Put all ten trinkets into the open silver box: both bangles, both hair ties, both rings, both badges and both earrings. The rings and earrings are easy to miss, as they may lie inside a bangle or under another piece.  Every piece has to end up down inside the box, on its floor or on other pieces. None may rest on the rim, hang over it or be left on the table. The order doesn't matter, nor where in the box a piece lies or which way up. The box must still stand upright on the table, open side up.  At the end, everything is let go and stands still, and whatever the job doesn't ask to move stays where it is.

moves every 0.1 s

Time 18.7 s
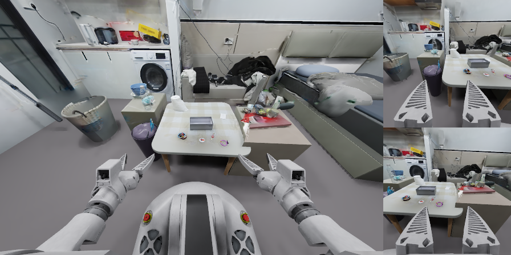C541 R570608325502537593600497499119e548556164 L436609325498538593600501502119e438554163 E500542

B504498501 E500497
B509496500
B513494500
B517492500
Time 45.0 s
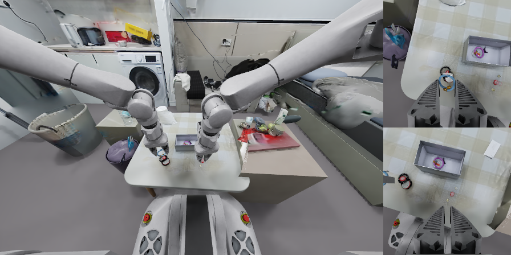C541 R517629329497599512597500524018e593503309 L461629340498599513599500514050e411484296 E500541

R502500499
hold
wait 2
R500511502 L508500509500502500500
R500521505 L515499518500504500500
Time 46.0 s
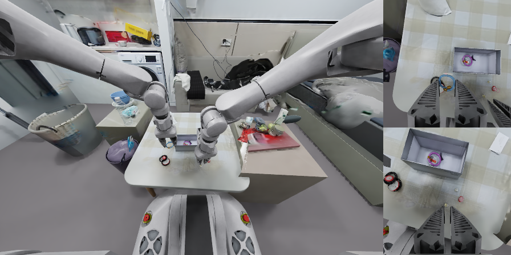C541 R517642332498599513597499523018e591511312 L472627354500599514600499506050e422486304 E500541

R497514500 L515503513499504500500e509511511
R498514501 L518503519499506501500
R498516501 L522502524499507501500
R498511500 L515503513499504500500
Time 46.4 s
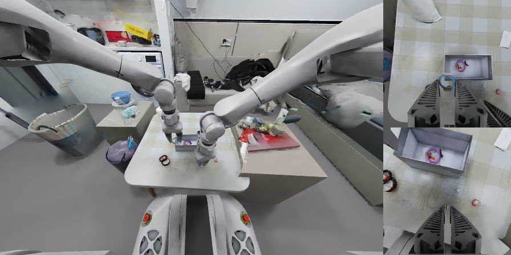C541 R517647332498599513597499523018e589514313 L479627362501599514600500499050e429489308 E500541

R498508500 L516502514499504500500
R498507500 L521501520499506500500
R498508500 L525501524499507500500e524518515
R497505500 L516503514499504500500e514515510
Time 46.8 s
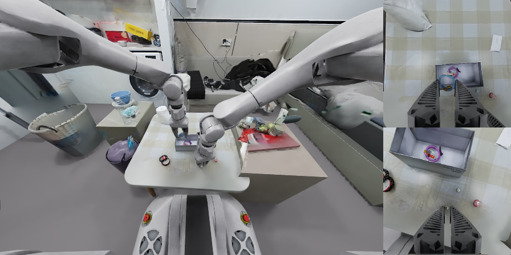C541 R517649332498599513597499523018e589515313 L487626371502599514600499493050e437493312 E500541

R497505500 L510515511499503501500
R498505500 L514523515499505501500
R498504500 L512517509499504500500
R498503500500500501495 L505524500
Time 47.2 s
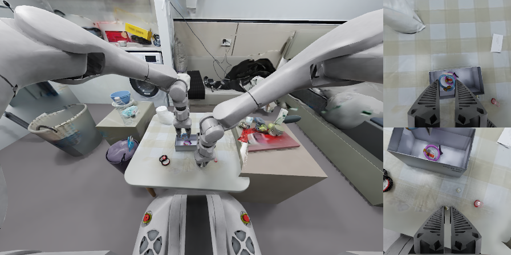C541 R517650333498599513597499523018e589516313 L491633376502599513599499489050e443500316 E500541

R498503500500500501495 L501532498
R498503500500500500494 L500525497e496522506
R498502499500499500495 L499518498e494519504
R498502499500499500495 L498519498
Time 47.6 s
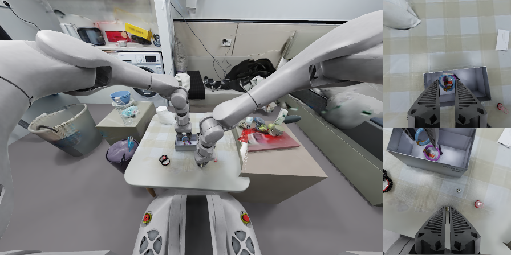C541 R517650333498599513597499523011e588516313 L492641376503599513599499489050e442506318 E500541

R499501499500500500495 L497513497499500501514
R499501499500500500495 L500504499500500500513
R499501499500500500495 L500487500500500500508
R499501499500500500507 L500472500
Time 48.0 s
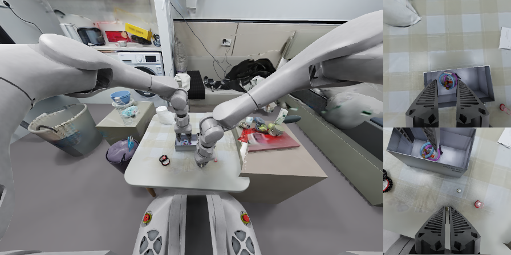C541 R517650333498599513597499523011e589516313 L491640375502599512599499489062e441506317 E500541

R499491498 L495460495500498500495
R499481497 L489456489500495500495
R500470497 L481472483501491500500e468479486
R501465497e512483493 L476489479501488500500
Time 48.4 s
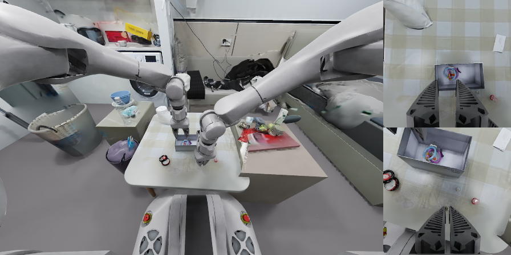C541 R517643331498599513597499523011e590512312 L486628369501599512600499498056e433497313 E500541

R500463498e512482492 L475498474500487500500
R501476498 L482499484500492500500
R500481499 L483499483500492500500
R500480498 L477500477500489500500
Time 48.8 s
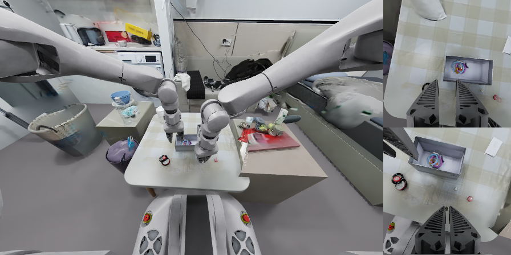C541 R517633330498599513597499523011e593507310 L478628361499599512599499512056e423495309 E500541

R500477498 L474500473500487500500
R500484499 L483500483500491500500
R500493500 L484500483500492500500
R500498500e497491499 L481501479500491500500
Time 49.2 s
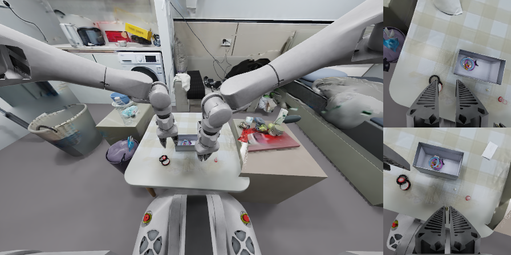C541 R517629330498599513597499523011e594504309 L470628353498599512597499526056e413495304 E500541

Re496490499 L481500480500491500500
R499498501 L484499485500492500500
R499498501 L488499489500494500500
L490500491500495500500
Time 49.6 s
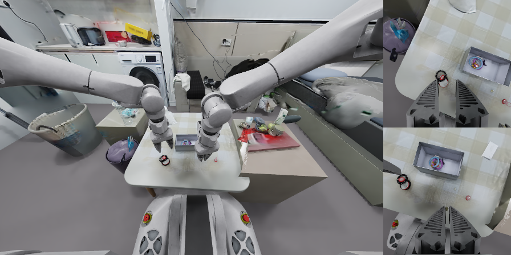C541 R517629329498599513597499523011e593503309 L465628347497599512593499536056e407495300 E500541

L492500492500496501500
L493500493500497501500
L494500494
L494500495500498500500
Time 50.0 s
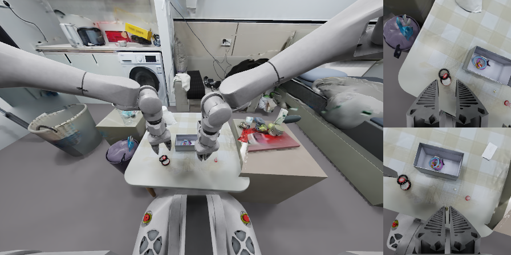C541 R517628330498599513597499523011e593502309 L462628344496599512592499539056e405495298 E500541

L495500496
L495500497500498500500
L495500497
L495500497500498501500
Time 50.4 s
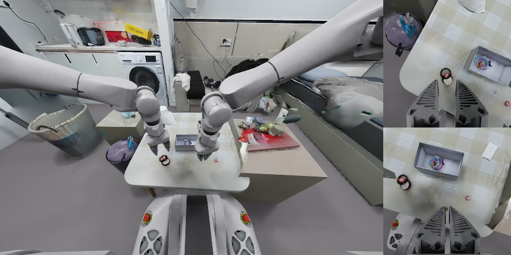C541 R517628330498599513597499523011e593502308 L461628343496599512591499542056e404495297 E500541

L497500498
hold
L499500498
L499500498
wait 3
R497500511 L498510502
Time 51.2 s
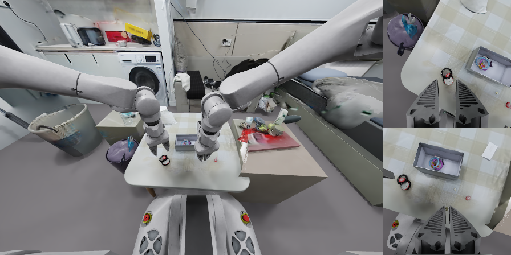C541 R517628331498599513597499523011e592502309 L460629343495599512591500542056e404495297 E500541

R495500522 L497520504
R492500529 L496528506
R491500531 L496530505
R490501533 L496530505
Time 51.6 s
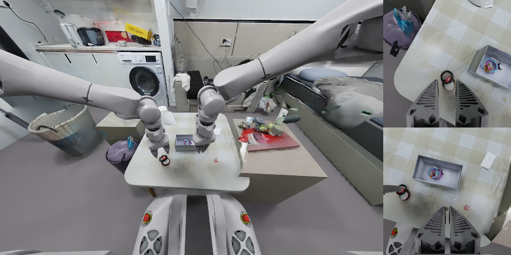C541 R515627343498599514597498523011e589504311 L459639345495599512591500542056e406500300 E500541

R493501518 L498519503
R493502518 L499513501
R491501527 L500512502
R490501533499499501500 L499514502
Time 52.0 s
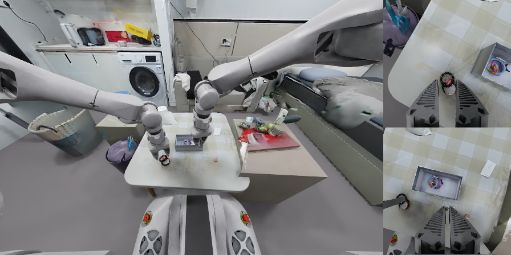C541 R512627354498599513597499523011e584507313 L458644346495599511591500542056e407503303 E500541

R493502519e492514505 L499510501
R494502520e491516506 L500507501
R494502529 L500506502
R493502534 L500507502
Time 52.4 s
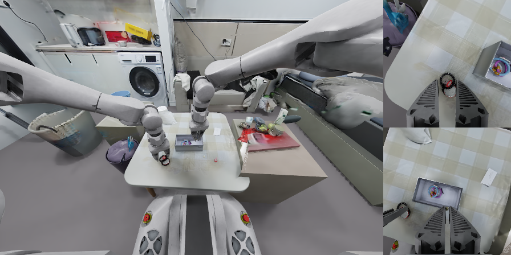C541 R510627366497599513597500523011e579513316 L458647346495599511591500543056e408504304 E500541

R494503520 L500505502
R493506520 L500504501
R492508528 L500504502
R492509527 L500504502
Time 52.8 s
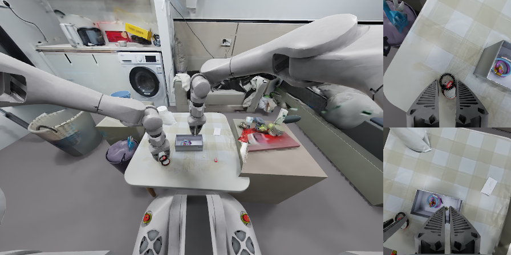C541 R508628377497599513597500523011e571520318 L458648346495599511590500543056e408505304 E500541

R494522512e485532502 L500504501501500500495
R496535502e493534501 L500503501501500500495
R502530496 L501502500500501499494
R499528497 L501501501500501499494
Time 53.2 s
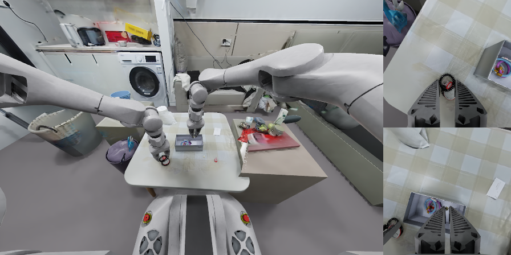C541 R507636378498599513597499524011e566529318 L458649346495599512590500543050e408505304 E500541

R499533500 L500501501500500500494
R500526498 L500501501500500500494
R500519498e499518498 L500501500500500500495
R500518500e499518498 L500500500500500500495
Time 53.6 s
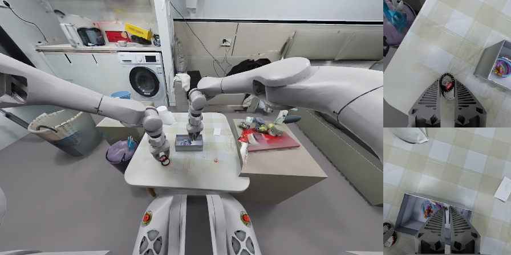C541 R506644379497599513597500524011e565535318 L458649346495599512591500543045e408505304 E500541

R503515497499500500514 L500500500500500500507
R501506497499500500509
R500489499
R500477499
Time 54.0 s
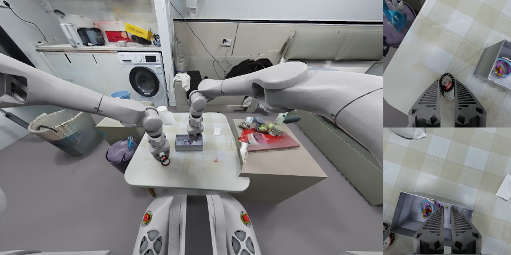C541 R507645378497599512597500524020e565536318 L458649346495599512591500543045e408505304 E500541

R500467501 L500495500500501500500
R501463501 L501490499
R501462501 L501487499500502500500
R508472489 L502481498500506500500
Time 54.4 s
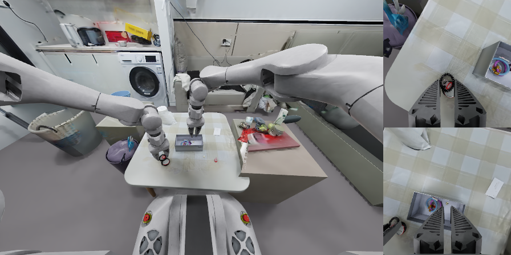C541 R507632377497599512597500524020e569528318 L458645346495599512592500540045e407503303 E500541

R514483477 L503476498500510499500
R516488476 L502476499501510499500
R517493475 L501475499501510500500
R518498472 L501474498500511500500e500477489
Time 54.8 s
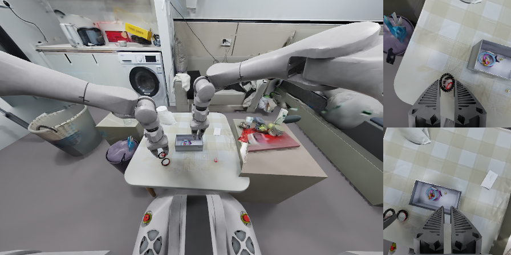C541 R512629366497599512597500524020e581520316 L459636344497599512596500527045e405498298 E500541

R519500470 L501473498500511500500e502475489
R519500472e527478489 L503475501501509500500
R517499476e521477490 L503483501501506500500
R510495482 L501489499500504500500
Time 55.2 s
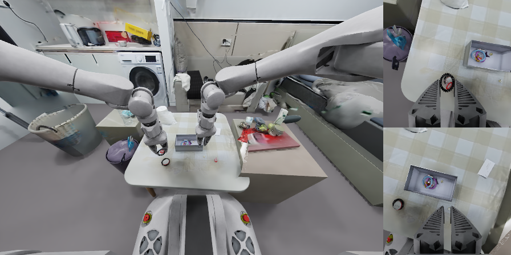C541 R519629354497599512597500524020e591514312 L459629344498599513599500517045e405491295 E500541

R508497485 L500491499500503500500e507485497
R507499488 L500493499500503500500e509484498
R507500492e505486495 L502493502
R507500494e503485496 L501497501
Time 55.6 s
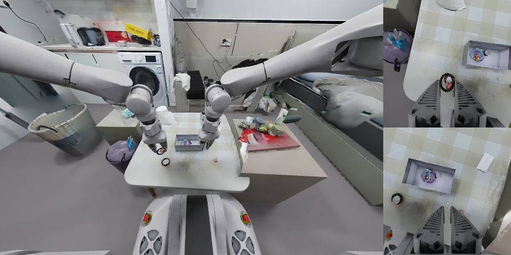C541 R522630349497599512597500524020e595511310 L459627344498599514599500514045e407487295 E500541

R502497495
R502498495 Le507492500
R502500496 Le508491501
R502500496 L501497502
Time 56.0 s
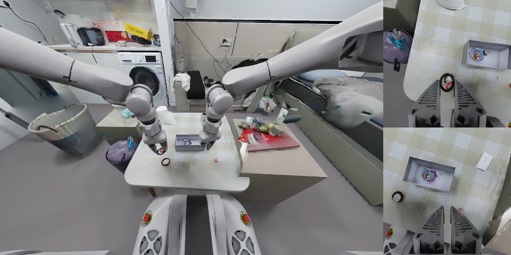C541 R523629346497599512597500524020e596508309 L459627343499599513599500513045e409485295 E500541

R503500496e500490497
R503500497e500488497
R500498499
hold
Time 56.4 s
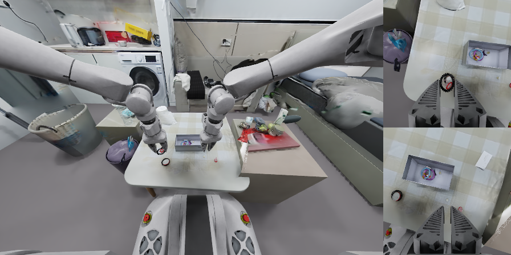C541 R524629345497599512597500524020e596506308 L459626343498599513599500513045e409485295 E500541

Le505495501
Le504496500
hold
hold
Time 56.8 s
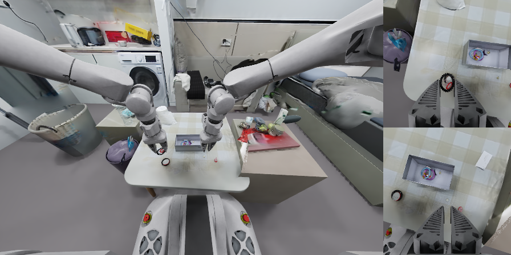C541 R524629345497599512597500524020e596506308 L459626343499599513599500513045e411484295 E500541

hold
R500510503 L507500508500501500500
R499520506 L514499516500503500500
R499530506 L520501520499505500500
R499534506500500500500 L523502521499506500500
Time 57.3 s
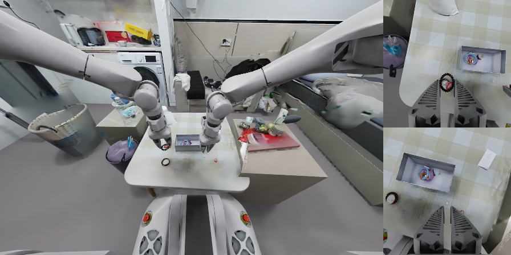C541 R523637348497599513597500524020e594510310 L466625351499599514600499509045e416484299 E500541

R499533505 L522503520499506500500
R500526502 L522503521498506500500
R500520501 L523502522498507500500
R500517501 L523503522499507500500e521513517
